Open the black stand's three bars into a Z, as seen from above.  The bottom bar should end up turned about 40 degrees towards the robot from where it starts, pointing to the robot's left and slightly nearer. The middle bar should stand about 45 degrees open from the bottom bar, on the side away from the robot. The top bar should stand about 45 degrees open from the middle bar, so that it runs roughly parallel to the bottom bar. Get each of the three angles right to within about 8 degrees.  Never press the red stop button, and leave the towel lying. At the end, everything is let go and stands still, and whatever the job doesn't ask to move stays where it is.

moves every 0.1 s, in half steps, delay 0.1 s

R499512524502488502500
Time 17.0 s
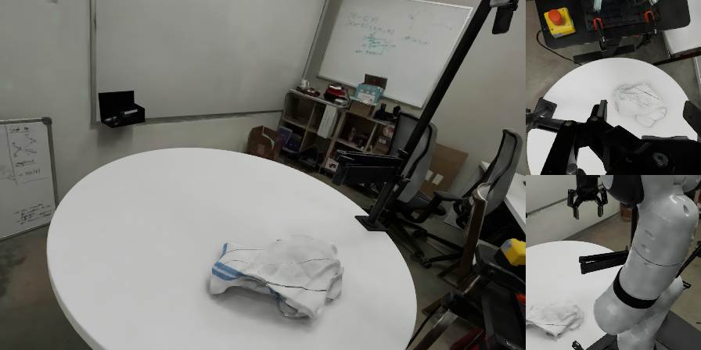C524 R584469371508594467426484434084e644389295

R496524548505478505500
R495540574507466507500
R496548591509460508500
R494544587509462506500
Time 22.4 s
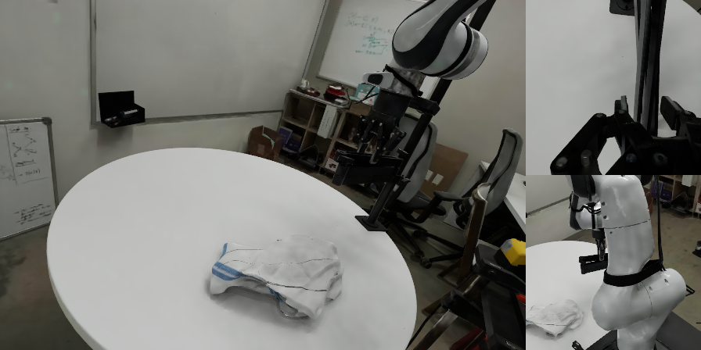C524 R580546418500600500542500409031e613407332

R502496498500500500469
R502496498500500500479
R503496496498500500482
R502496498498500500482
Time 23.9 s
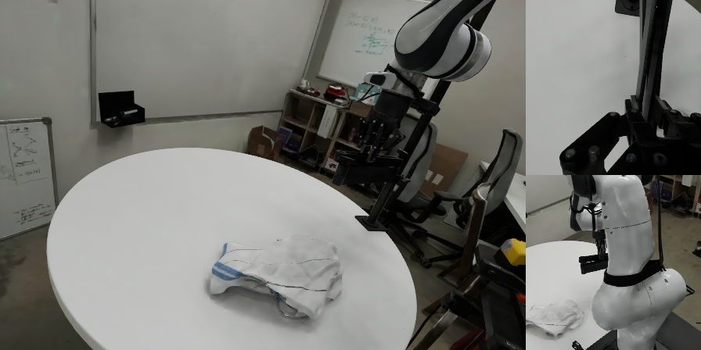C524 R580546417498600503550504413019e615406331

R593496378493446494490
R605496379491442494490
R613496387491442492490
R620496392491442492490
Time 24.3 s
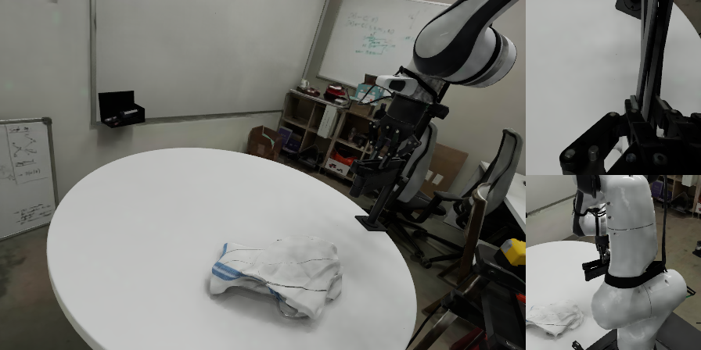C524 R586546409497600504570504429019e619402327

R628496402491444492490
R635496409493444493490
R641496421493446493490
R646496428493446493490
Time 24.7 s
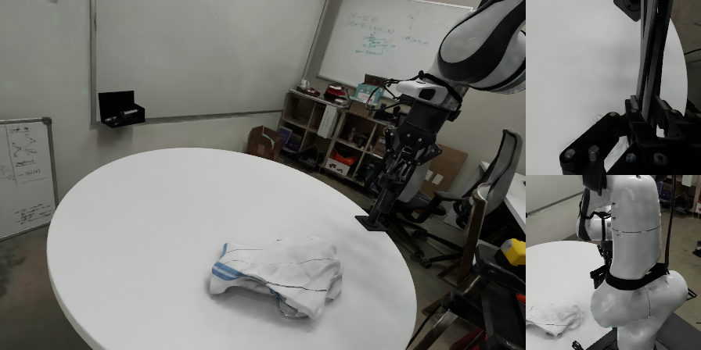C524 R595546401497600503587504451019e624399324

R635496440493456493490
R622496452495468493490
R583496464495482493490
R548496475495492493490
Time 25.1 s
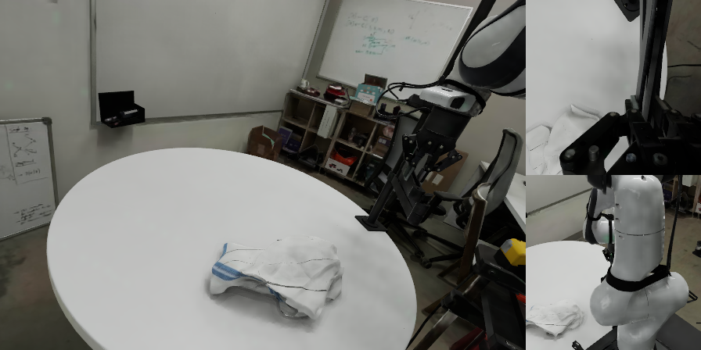C524 R603546398498600502595503469019e627397322

R511496484495496495490
R484496490495496495490
R458496497495496495490
R428496503495496495490
R400496508497496495490
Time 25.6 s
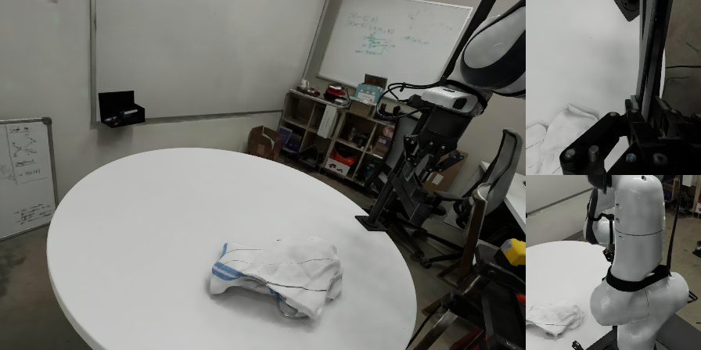C524 R603546398499600501595501469019e627397322

R375496513
R344496513500494498490
R349496512502492500490
R358496507502488500490
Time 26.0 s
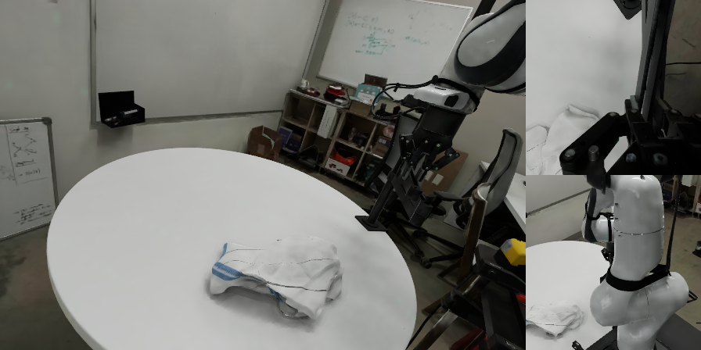C524 R599546399501600499594499467019e626398323

R344496503502486502490
R355496501502486502490
R339496497502486502490
R350496496504488503490
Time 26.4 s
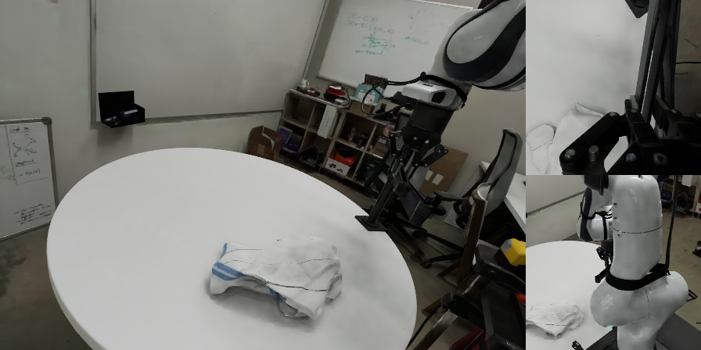C524 R594546400501600499595498468019e624399324

R333496488504486503490
R348496487504486503490
R333496480502486502490
R347496479502488502490
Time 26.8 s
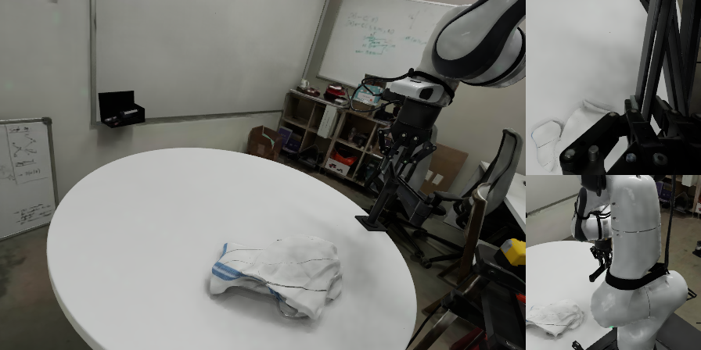C524 R586546400501600499596499471019e621400325

R338496475502488502490
R354496476502490502490
R339496469502488502490
R355496470502490502490
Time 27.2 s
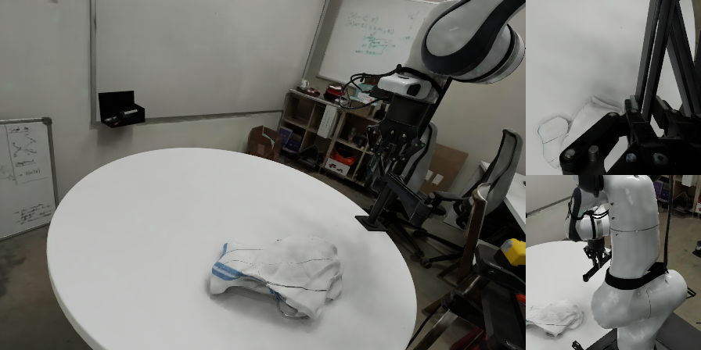C524 R579546399501600499596499472019e619401325

R344496466502488502490
R359496469502490502490
R354496468502490502490
R354496468502490502490
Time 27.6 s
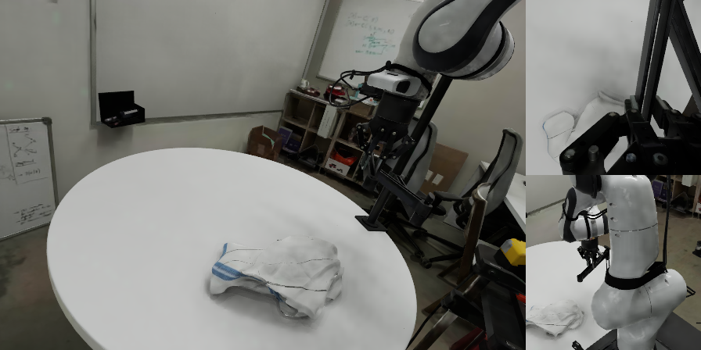C524 R573546397502600499597498474019e617401325

R352496465502490502490
R363496470503490505490
R367496471503490505490
R371496471503490505490
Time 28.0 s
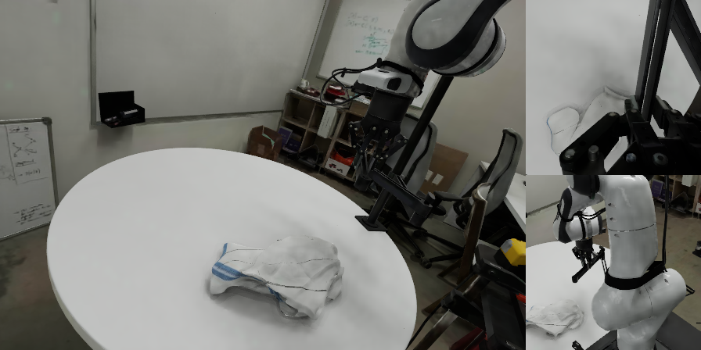C524 R568546395502600499597498475019e615402325

R371496471503492505490
R369496471503492505490
R369496471503492505490
R370496469503490505490
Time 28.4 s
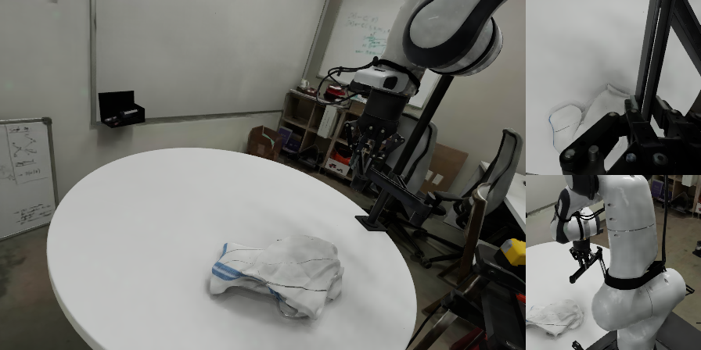C524 R565546394502600499597498476019e614402324

R370496469503490505490
R375496472503490505490
R381496475503492505490
R384496478503492505490
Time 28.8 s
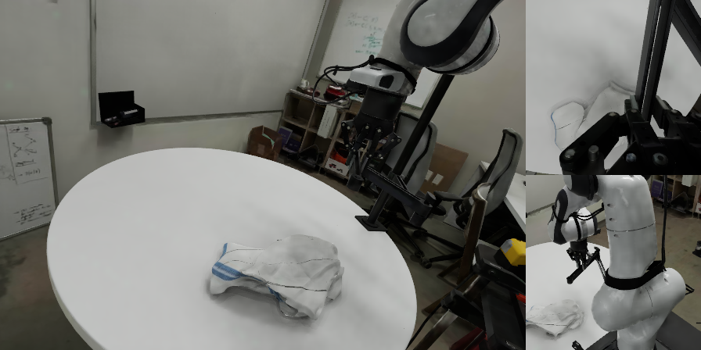C524 R563546392502600499597497476019e614402324

R388496479503492505490
R388496479503492505490
R388496479503492505490
R388496479503492505490
R388496479503490505490
R388496479503490505490
R415496485503496505490
R445496491503502505490
R473496494503508505490
R500496500503514505490
R500492500503512505540
R500488500503510505540
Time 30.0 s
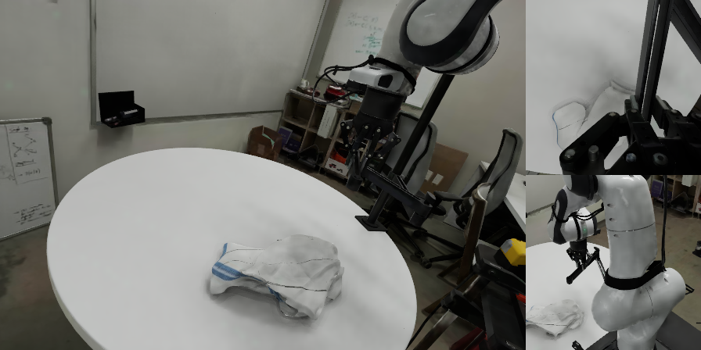C524 R563546392501600498596498474019e614402323

R498458500504508503540
R496432499504506503540
R493394496502506500540
R495364493500506500538
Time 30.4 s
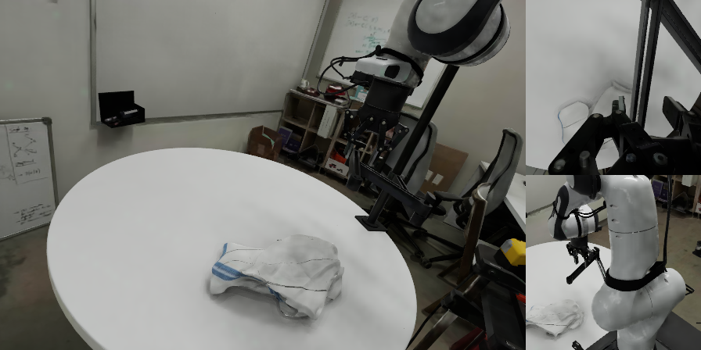C524 R564537393500600500596500473055e618398319

R495344493500506498530
R495336497502504498521
R494386501502504498512
R493438503
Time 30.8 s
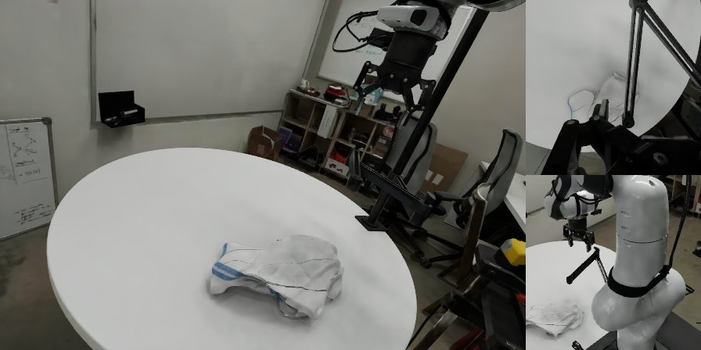C524 R564514392498600500596502472084e626393310

R493486503501504494500
R493512505499504494500
R493518507501504494500
R490518508501504494500
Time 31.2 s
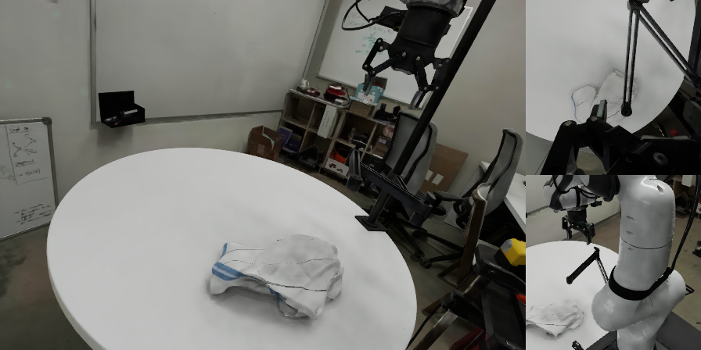C524 R564510391498600499596502472084e629392306

R490514510501504494500
R488510510
R487504512
R492498509
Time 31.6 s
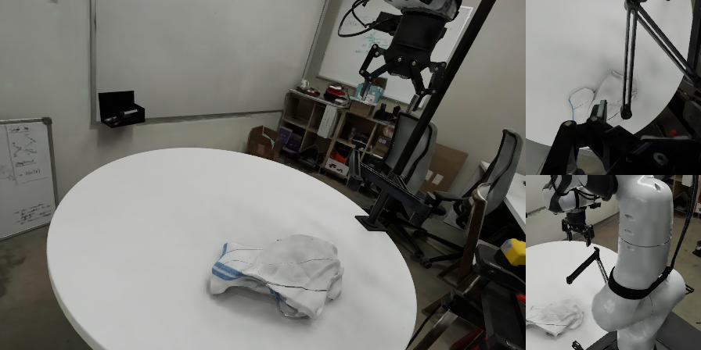C524 R563512392501600500595499470084e628392308

R496496507
R502496502
hold
R504498499
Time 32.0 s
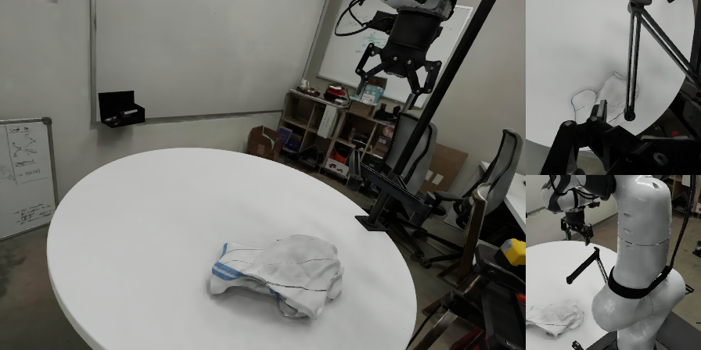C524 R563512393501600500595499470084e627392308

R505500497
R505500497
R505500497
R505500497
R503500496
R503500496
R503500496
R503500496
R503500496
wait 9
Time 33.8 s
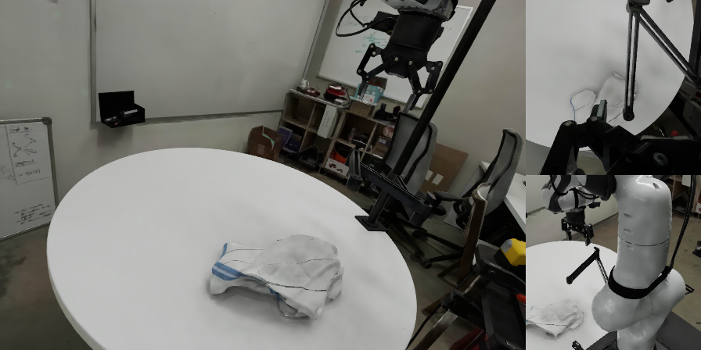C524 R563512392501600500595499470084e627392308

hold
hold
hold
hold
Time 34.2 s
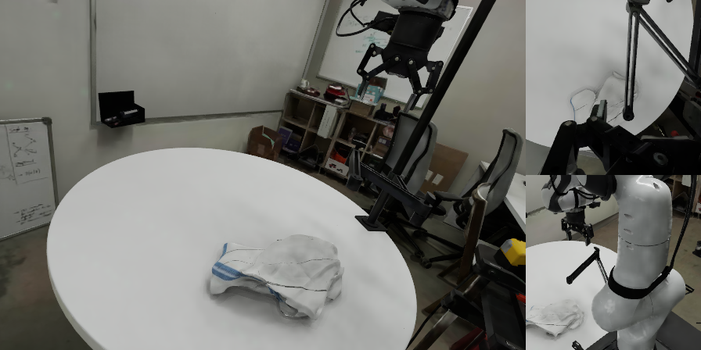C524 R563512392501600500595499470084e627392308

hold
hold
hold
hold
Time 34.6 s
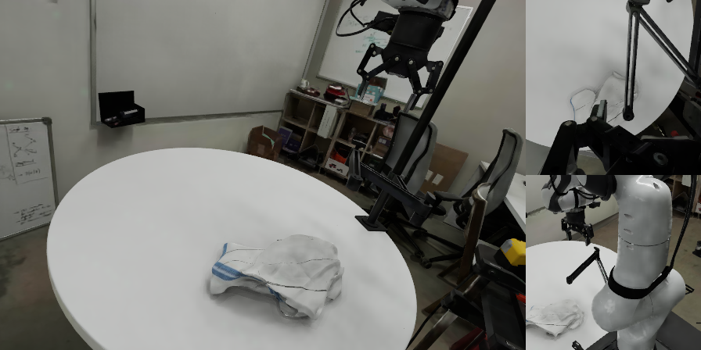C524 R563512392501600500595499470084e627392308

done
